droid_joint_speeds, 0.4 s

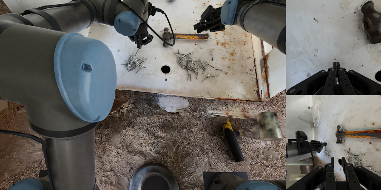R joints -88 -118 -95 -57 139 1, 627 -224 148, 0 74 -67, -1 -67 -74, 24. L joints -103 -126 -86 -59 90 9, 627 20 33, -1 -2 -100, -38 -92 2, 4. Camera 76 -5 750, 38 1 -92, 1 -100 -1

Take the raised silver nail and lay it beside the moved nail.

[0.00, 0.00, 0.00, 0.00, 0.00, 0.00, 0.73, 0.04, -0.03, 0.20, -0.11, -0.69, -0.26, 1.00]
